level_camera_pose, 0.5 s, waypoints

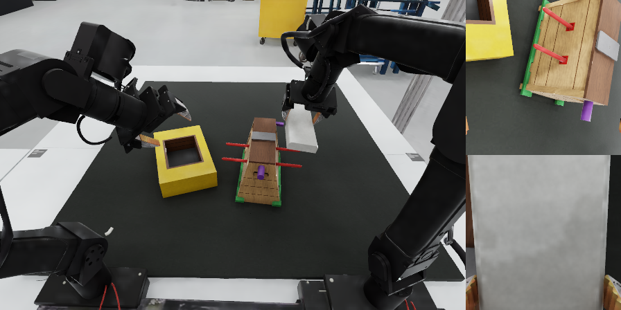R 170 340 542, -9 93 34, 99 13 -9, 68. L -131 300 434, 48 70 53, 77 -62 12, 89. Camera 563, 0 65 76, 100 0 0
R543585386491593534599513491068 L467575358548570553577438512089

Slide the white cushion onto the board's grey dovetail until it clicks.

R542594385500596528599504486027 L467575359548570553577437512090
